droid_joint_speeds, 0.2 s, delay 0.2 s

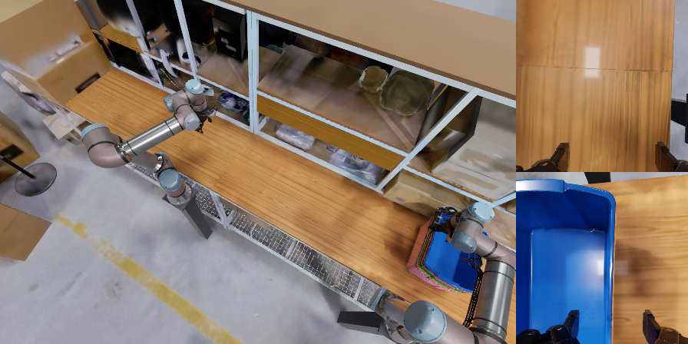R joints 82 -103 110 -99 -95 -4, 414 -648 269, 2 -9 -100, 5 99 -9, 68. L joints 64 -114 109 -86 -91 -117, 346 680 322, 0 0 -100, -100 -4 0, 88. Camera -303 -58 1479, 41 25 -88, 51 -86 0

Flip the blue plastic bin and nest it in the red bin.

[0.00, 0.01, -0.01, 0.00, 0.00, 0.00, 0.21, 0.00, 0.00, 0.00, 0.00, 0.00, 0.00, 0.00]
